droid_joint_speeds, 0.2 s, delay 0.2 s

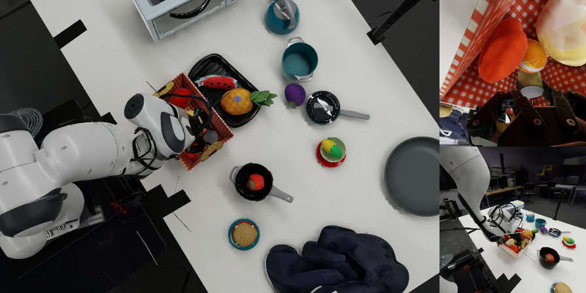R joints -9 14 -1 -141 -96 162 127, 507 -86 64, 37 -37 -85, 71 70 0, 43. Camera 440 -251 1375, 6 9 -99, 84 -55 0

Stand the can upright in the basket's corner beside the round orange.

[0.01, 0.01, -0.01, 0.01, 0.01, 0.00, -0.01, 0.97]
